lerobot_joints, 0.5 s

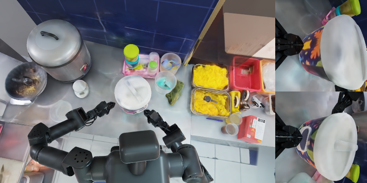R joints 23 -23 19 -134 8 47 21, 339 -77 137, 58 46 -67, 67 -74 7, 0. L joints -56 68 -100 -106 47 3 1, 411 167 115, 48 -57 -67, -83 -55 -13, 0. Camera 67 3 1452, 31 -2 -95, -3 -100 1
{"right_j1.pos": 23.3, "right_j2.pos": -23.1, "right_j3.pos": 19.0, "right_j4.pos": -133.8, "right_j5.pos": 7.6, "right_j6.pos": 46.7, "right_j7.pos": 20.6, "right_grip.pos": 0, "left_j1.pos": -55.6, "left_j2.pos": 68.0, "left_j3.pos": -100.0, "left_j4.pos": -106.4, "left_j5.pos": 47.4, "left_j6.pos": 3.3, "left_j7.pos": 0.9, "left_grip.pos": 0}

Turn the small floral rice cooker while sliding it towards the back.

{"right_j1.pos": 20.5, "right_j2.pos": -29.1, "right_j3.pos": 18.8, "right_j4.pos": -128.5, "right_j5.pos": 8.6, "right_j6.pos": 39.5, "right_j7.pos": 24.0, "right_grip.pos": 0, "left_j1.pos": -52.0, "left_j2.pos": 67.9, "left_j3.pos": -100.3, "left_j4.pos": -111.1, "left_j5.pos": 53.3, "left_j6.pos": 3.9, "left_j7.pos": 10.4, "left_grip.pos": 0}
